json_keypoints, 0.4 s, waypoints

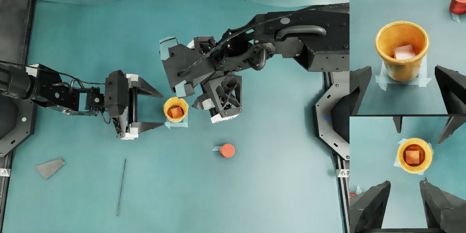R 15 -36 179, -14 38 -92, 95 30 -2, 30. L 16 40 59, 3 -90 -44, -100 -4 1, 65. Camera -137 4 673, 22 -1 -98, 1 -100 1
{"right": {"points": [31.5, -81.6, 289.3, -8.4, -43.6, 179.9, 38.9, -28.7, 179.0]}, "left": {"points": [12.3, 147.3, 112.2, -26.5, 38.1, 59.6, 58.5, 41.6, 58.4]}}

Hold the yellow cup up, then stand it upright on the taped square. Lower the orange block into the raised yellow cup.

{"right": {"points": [31.5, -81.6, 289.3, -8.2, -43.6, 179.8, 38.6, -28.8, 179.0]}, "left": {"points": [11.8, 170.9, 151.9, -26.7, 61.0, 100.3, 58.9, 64.9, 99.1]}}
